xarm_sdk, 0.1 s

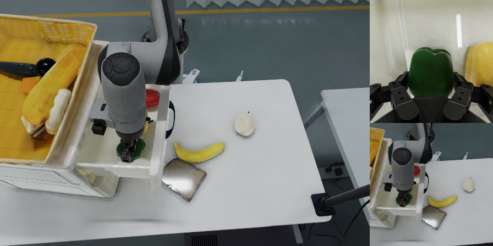R 653 14 195, 10 -10 -99, -99 2 -10, 67. Camera 909 195 865, -47 -5 -88, -11 99 1
arm.set_servo_cartesian([652.7, 13.5, 194.6, -174.1, -5.4, -91.9])
arm.set_gripper_position(669)

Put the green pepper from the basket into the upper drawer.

arm.set_servo_cartesian([663.4, 5.9, 194.4, -173.9, -7.4, -90.3])
arm.set_gripper_position(850)
